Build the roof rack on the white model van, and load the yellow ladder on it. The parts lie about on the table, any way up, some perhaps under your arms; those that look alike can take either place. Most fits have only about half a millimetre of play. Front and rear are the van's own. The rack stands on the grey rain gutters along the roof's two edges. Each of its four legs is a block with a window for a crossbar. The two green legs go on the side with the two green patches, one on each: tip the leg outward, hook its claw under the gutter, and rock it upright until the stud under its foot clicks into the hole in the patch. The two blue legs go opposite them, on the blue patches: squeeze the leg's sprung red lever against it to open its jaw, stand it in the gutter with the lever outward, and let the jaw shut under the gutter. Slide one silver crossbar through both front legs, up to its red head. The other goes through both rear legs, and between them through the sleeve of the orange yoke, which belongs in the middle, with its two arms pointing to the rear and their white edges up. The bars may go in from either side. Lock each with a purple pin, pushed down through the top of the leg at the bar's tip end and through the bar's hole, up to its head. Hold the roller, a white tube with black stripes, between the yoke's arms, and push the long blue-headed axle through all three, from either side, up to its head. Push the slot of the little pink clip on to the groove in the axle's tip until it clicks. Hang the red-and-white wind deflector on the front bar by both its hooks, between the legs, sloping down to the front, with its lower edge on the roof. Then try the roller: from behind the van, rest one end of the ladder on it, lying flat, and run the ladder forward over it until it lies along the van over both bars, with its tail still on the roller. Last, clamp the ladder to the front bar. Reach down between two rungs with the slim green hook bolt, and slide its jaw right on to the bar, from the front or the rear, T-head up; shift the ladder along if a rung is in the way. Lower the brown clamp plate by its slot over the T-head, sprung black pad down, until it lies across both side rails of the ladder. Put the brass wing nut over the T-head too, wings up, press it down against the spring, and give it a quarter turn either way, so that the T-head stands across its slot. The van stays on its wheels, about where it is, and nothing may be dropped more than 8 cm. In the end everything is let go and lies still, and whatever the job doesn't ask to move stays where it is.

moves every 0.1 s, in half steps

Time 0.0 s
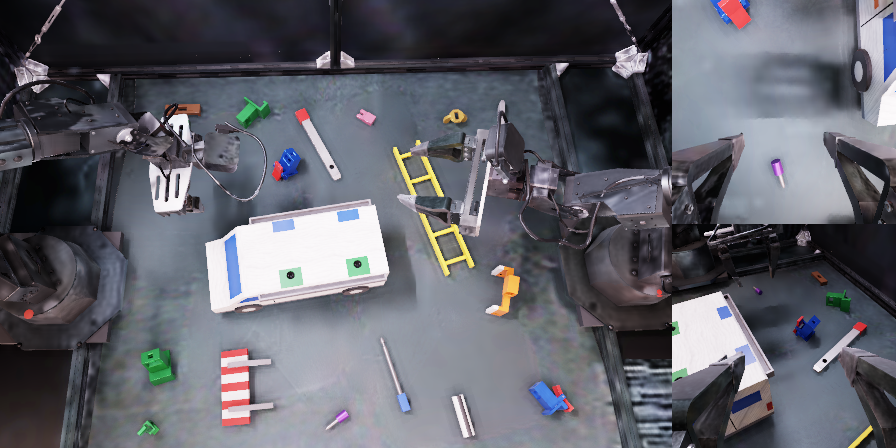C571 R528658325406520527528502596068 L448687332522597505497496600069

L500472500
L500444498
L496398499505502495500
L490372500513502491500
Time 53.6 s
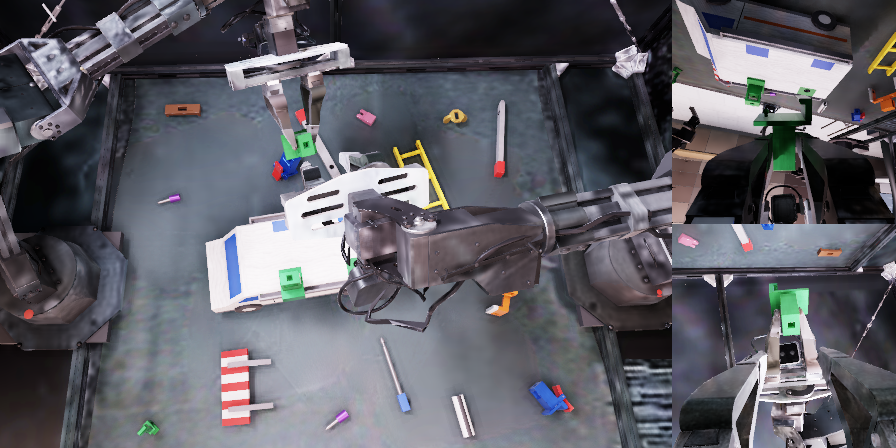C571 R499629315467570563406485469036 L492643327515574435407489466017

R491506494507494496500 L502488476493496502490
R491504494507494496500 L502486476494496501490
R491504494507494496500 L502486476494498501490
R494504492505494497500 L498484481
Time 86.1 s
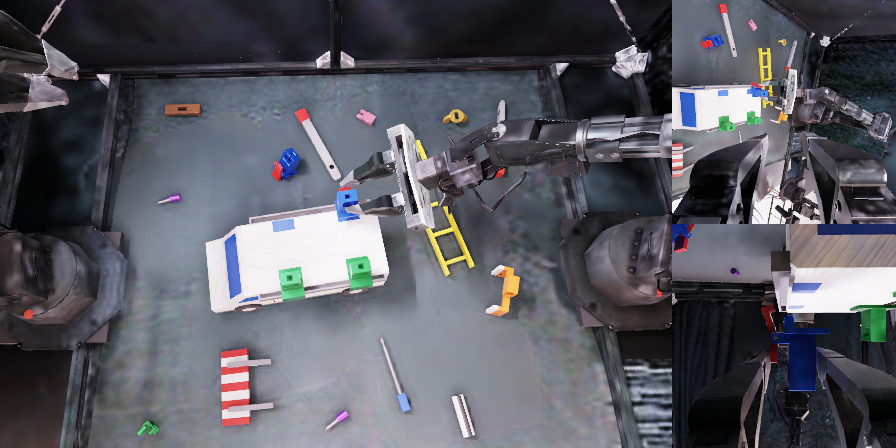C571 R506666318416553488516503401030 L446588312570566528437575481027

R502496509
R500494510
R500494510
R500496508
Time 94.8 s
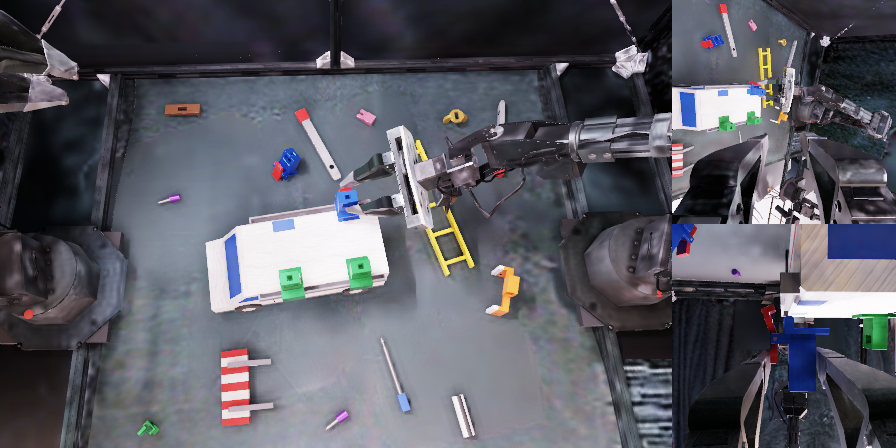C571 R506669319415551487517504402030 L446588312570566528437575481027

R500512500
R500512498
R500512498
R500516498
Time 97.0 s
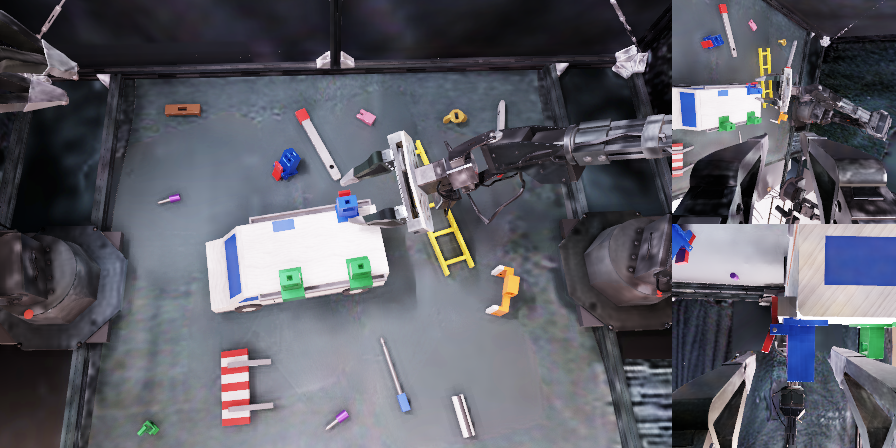C571 R507671319414550487518505402053 L446588312570566528437575481027

R527488507
R525490506
R522494503
R519494505
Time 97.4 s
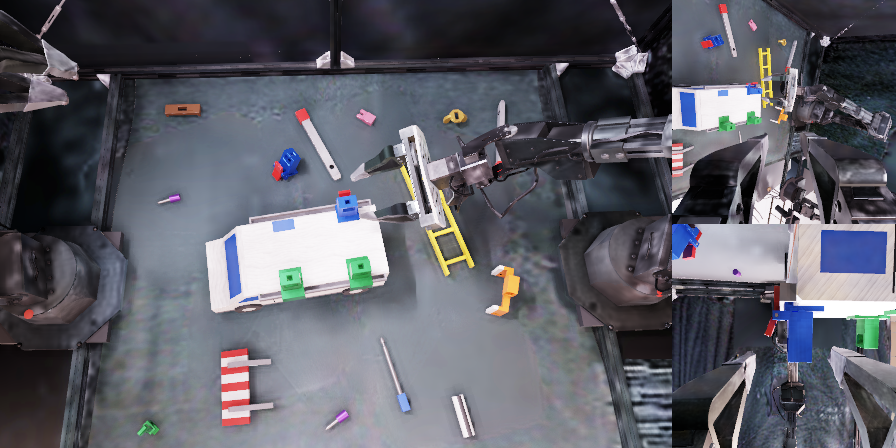C571 R511669320414550487517505402053 L446588312570566528437575481027

R518496502
R517496504
R517496504
R512500503
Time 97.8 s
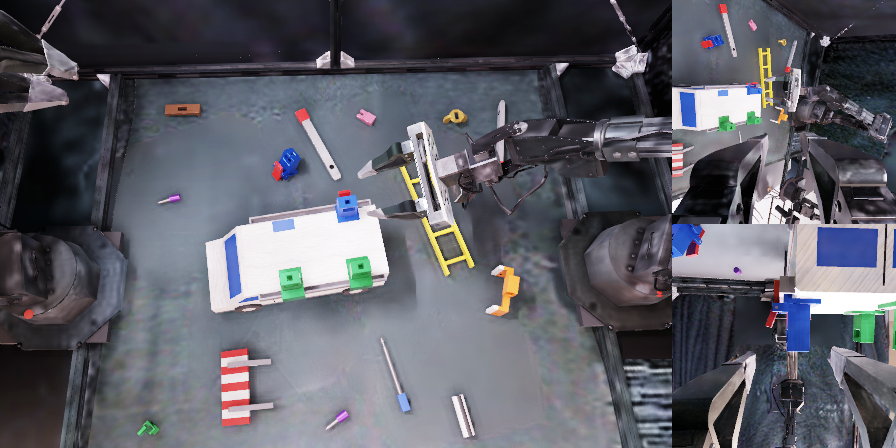C571 R514667320414549487518505402053 L446588312570566528437575481027

R508504502
R504504501
R504504501
R501504502
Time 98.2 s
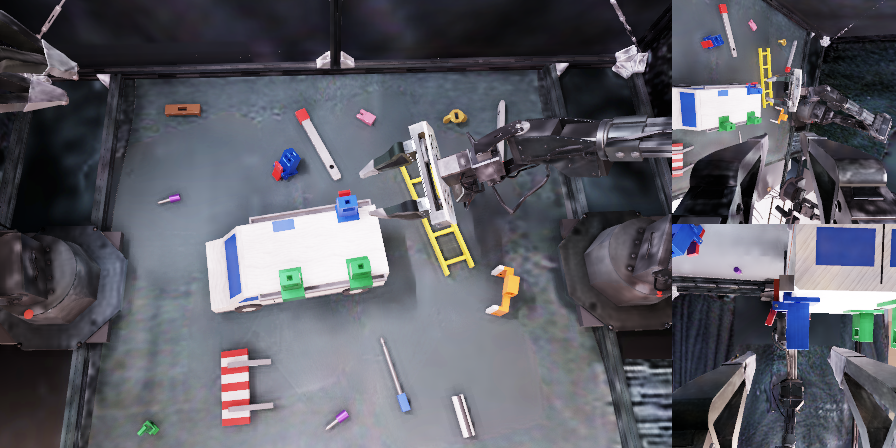C571 R514667320414549487518505402053 L446588312570566528437575481027

R501506502
R501504502
R502504500
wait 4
R498482501500500498492
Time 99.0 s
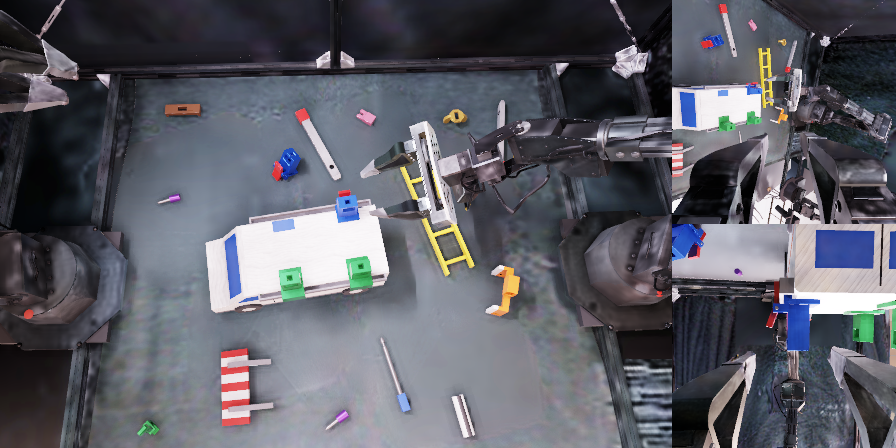C571 R515667320415550487517504402051 L446588312570566528437575481027

R496462501500498498492
R485440513505492497500
R473430524510488494500
R460436544513482489500
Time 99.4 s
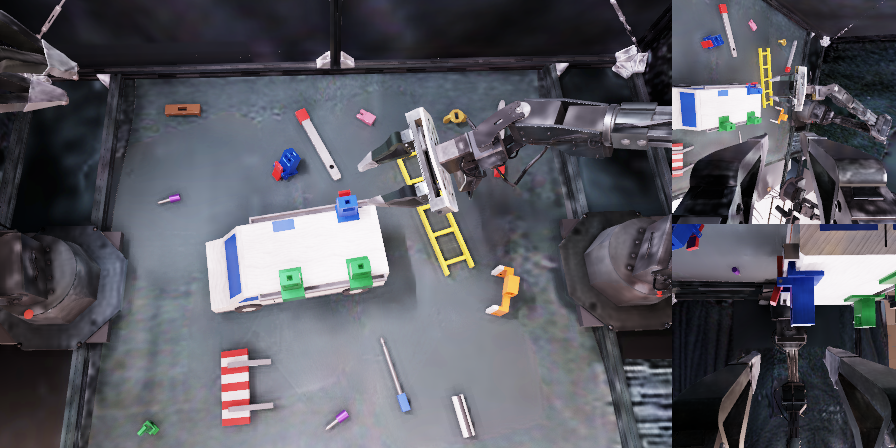C571 R513660322418554484520501402046 L446588312570566528437575481027

R452448554516478483500
R447470563518474478500
R444486567516474475500
R457492551513480481500
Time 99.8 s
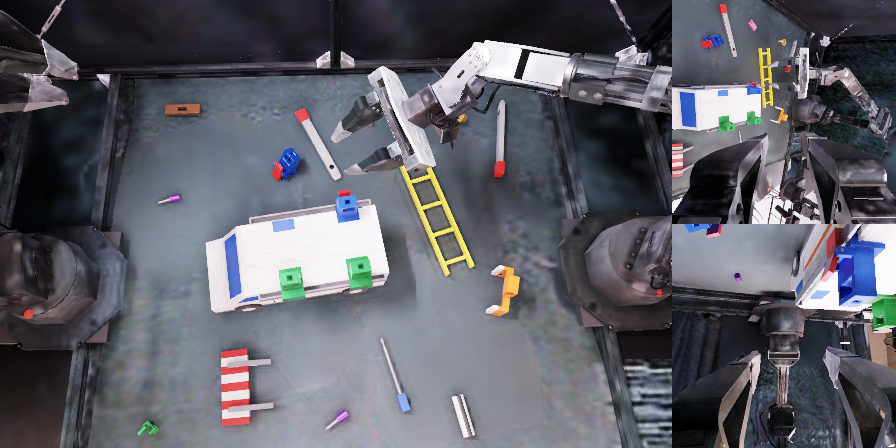C571 R504657332429567476534503406046 L446588312570566528437575481027

R459506550513482482500
R456518553515480481500
R458522554513482482500
R461528550512482484500
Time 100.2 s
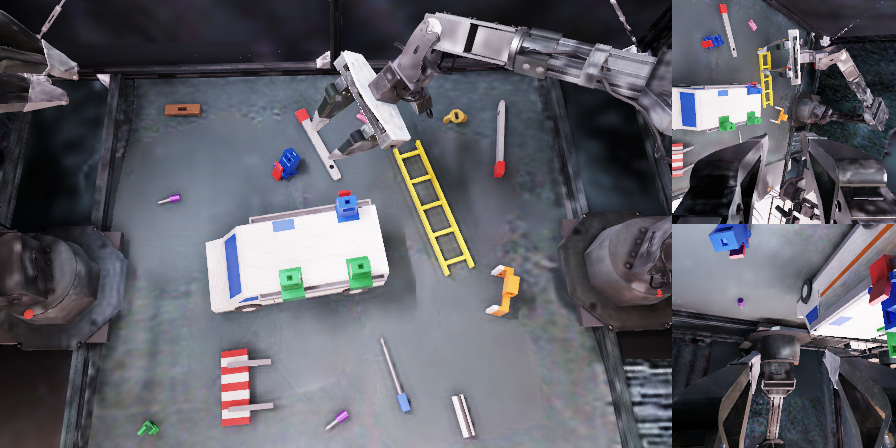C571 R498663340442576473545503411046 L446588312570566528437575481027

R461536550512484486500
R459542550512484486500
R471522536508490492500
R473524533508490492500
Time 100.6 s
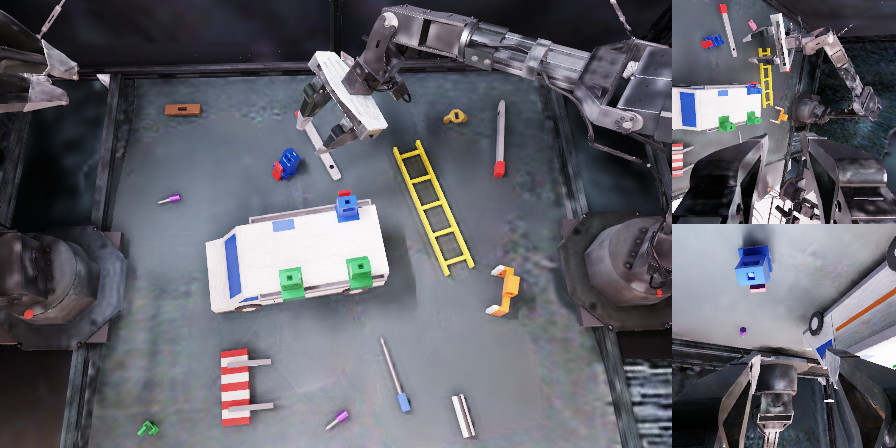C571 R493672346451582471552501415046 L446588312570566528437575481027

R469534536508488492500
R468542537510488492500
R474526529509492496500
R478518521508494500500
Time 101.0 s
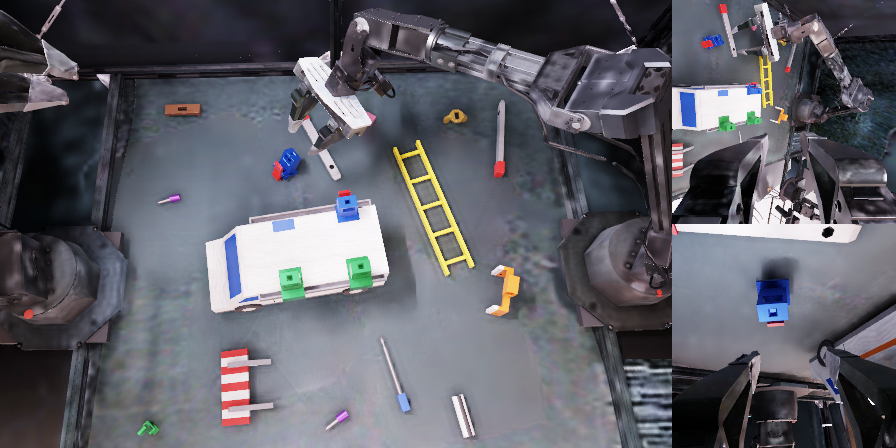C571 R489683351460587470557498418046 L446588312570566528437575481027

R480514514506494501500
R481512510506496501500
R482506508507496504500
R483502504507496504500
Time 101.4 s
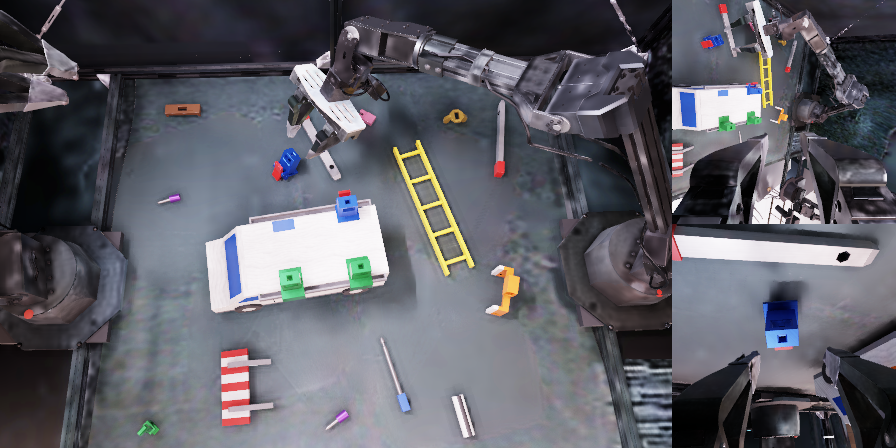C571 R488689352463588470558497419046 L446588312570566528437575481027

R483496504507496506500
R484492504507496506500
R483490504507496506500
R483490502505496503500
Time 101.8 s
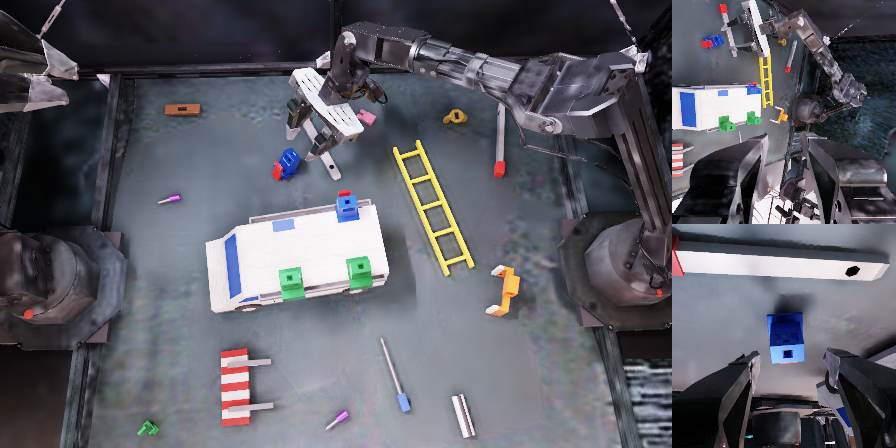C571 R488692353463588470558497419046 L446588312570566528437575481027

R483492502507496504500
R484484498507496506500
R484476498506496508500
R486476499505496505500
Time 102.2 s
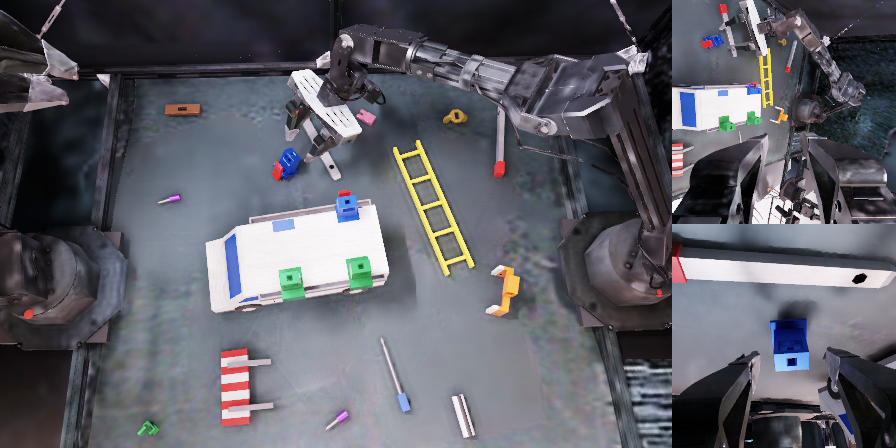C571 R487694353464588471559497419046 L446588312570566528437575481027

R486476499505496505500
R486476499505496505500
R484474498504498507500
R488478499505498505500
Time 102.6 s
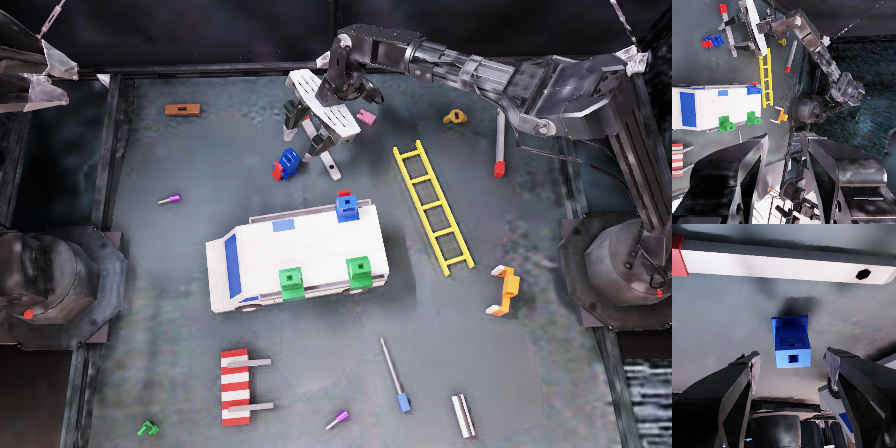C571 R486693353463588471559498420046 L446588312570566528437575481027

R492480498503498505500
R496484501
R497484503
R497486503
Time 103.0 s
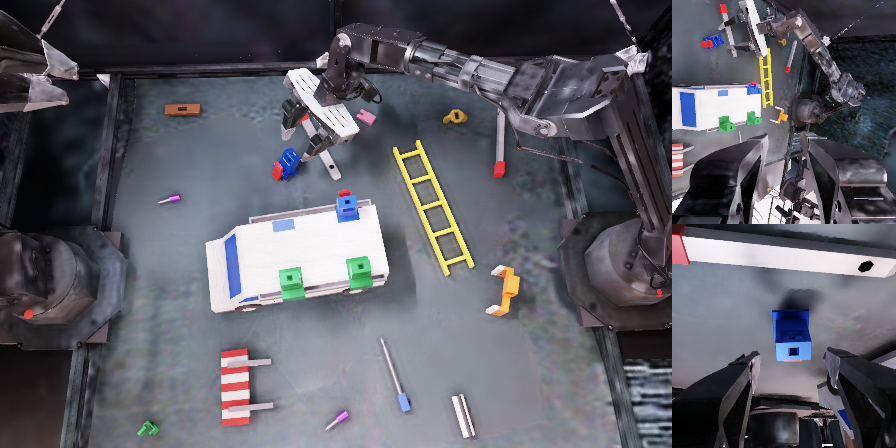C571 R486692353463588471560499420046 L446588312570566528437575481027

R500490502
R500494502
hold
hold
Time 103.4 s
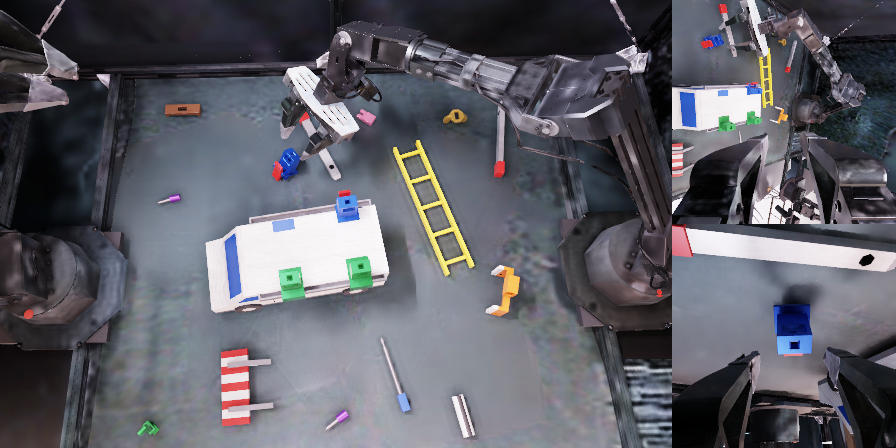C571 R485691353462588471560500420046 L446588312570566528437575481027

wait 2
R496516493
R490530489
R489538485
R495542480
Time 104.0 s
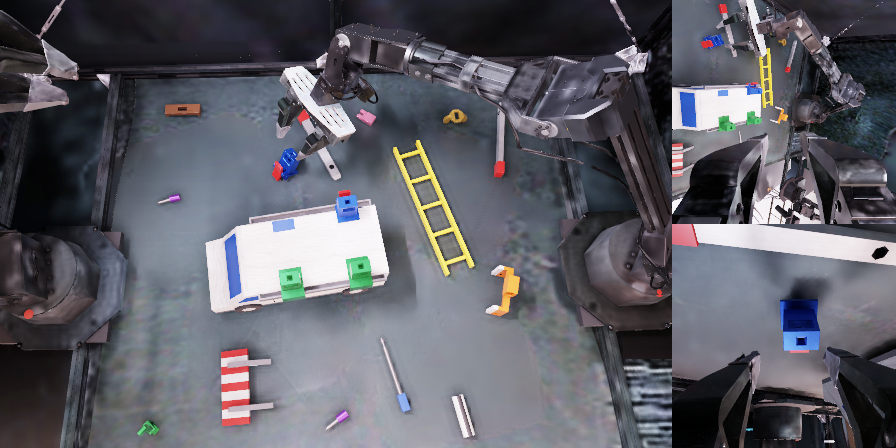C571 R484691353460587473560503420046 L446588312570566528437575481027

R498548481497498495500
R500548484498498493500
R501550486498498493500
R501546486498498493500
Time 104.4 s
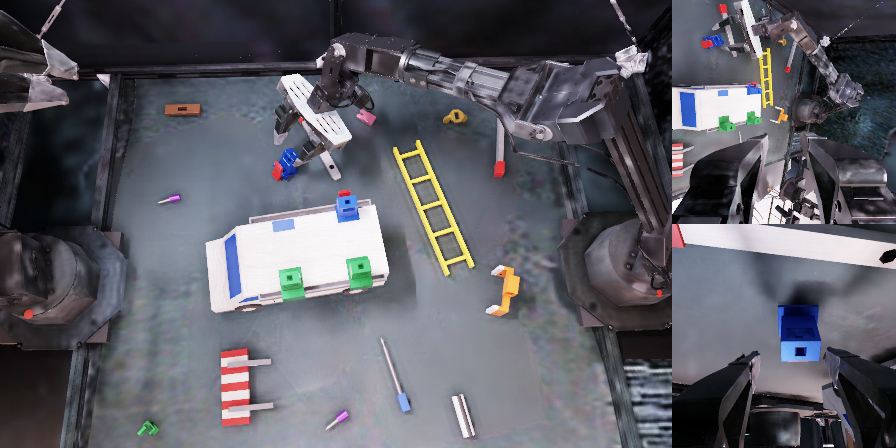C571 R482694351460588473560503420046 L446588312570566528437575481027

R499544485497498495500
R499544487497500495500
R499538489
R502532490497500495500
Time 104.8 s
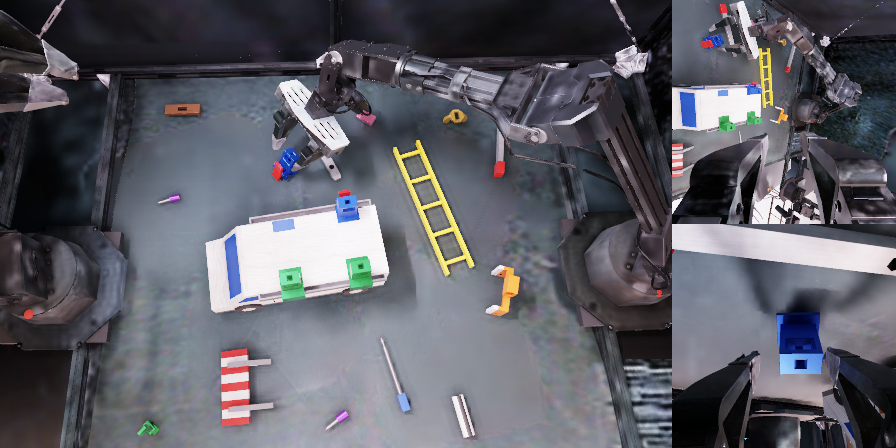C571 R481697351460588473560503420046 L446588312570566528437575481027

R504528493
R504526491
R506528493497500495500
R504526493
R506522493
